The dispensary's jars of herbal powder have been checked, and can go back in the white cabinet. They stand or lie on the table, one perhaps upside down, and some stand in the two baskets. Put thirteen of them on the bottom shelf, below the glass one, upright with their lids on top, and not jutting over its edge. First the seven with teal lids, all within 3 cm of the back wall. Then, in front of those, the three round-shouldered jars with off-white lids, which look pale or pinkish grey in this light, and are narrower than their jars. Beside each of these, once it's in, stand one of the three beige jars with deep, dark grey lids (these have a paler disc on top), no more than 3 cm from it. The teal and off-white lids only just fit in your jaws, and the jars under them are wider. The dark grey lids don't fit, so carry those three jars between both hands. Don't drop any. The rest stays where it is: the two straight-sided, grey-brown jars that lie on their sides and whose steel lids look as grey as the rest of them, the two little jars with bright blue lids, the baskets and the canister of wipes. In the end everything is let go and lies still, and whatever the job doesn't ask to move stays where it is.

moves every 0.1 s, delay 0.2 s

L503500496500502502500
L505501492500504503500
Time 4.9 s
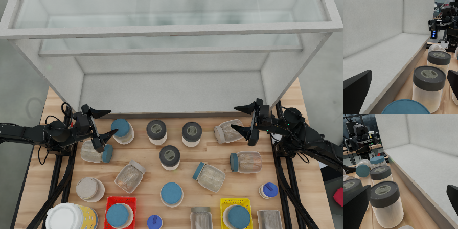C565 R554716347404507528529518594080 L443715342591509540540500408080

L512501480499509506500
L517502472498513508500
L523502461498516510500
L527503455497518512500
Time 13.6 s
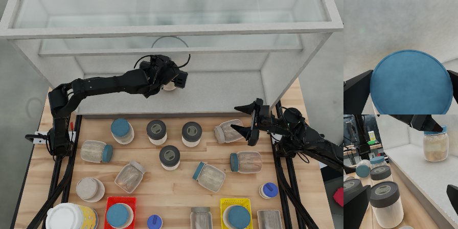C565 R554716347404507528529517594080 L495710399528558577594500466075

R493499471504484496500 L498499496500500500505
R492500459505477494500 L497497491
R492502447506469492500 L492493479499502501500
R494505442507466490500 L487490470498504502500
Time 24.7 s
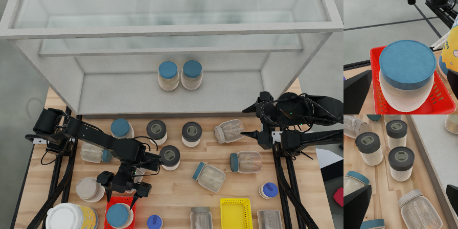C565 R558700334423562515518500598079 L450732268474550418405501530079

R500497501
hold
hold
hold
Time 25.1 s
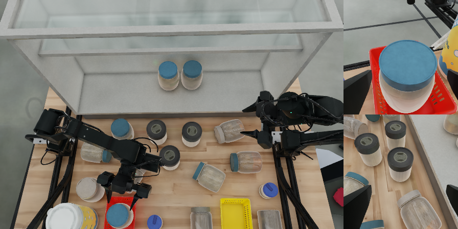C565 R558699335423562515519500598079 L450732268474550418405500530079

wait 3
L499504495
L498508489
L496509484
L495508483
L495507485
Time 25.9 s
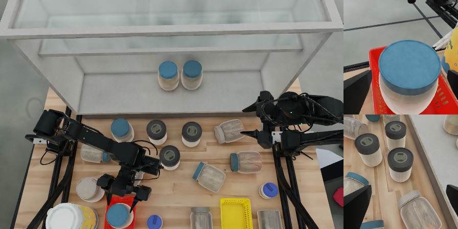C565 R558699335423562515519500598079 L449734265474550418405501530079

L496505487
L497504491
L497503494
L499501497
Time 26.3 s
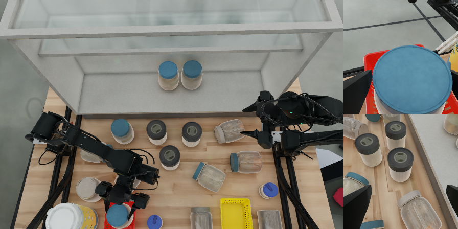C565 R558699335423562515519500598079 L447737259474551418405501530079

hold
L500500500500500500460
L500500500500500500460
L500498500500500500460
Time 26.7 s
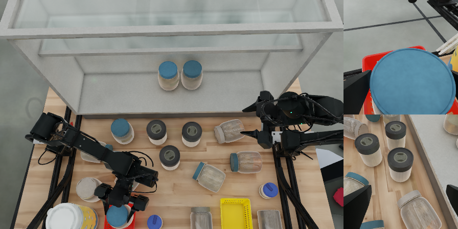C565 R558699335423562515519500598079 L447737258474551418405501530075

L500495500500500500460
L500488500500500500460
L500481500
L500470500
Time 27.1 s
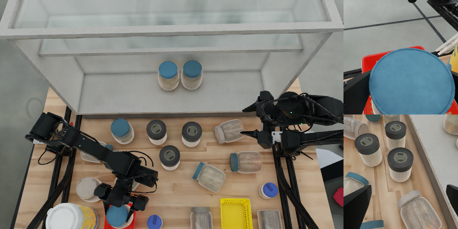C565 R558699335423562515519500598079 L447735259474551418405500530075

L499461500
L500466500
L499477500
L500489500
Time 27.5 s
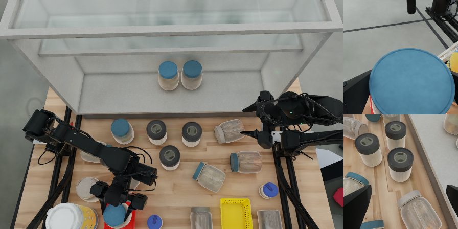C565 R558699335423562515519500598079 L447723259474551418405500530075

L500495499
L501498499
hold
hold
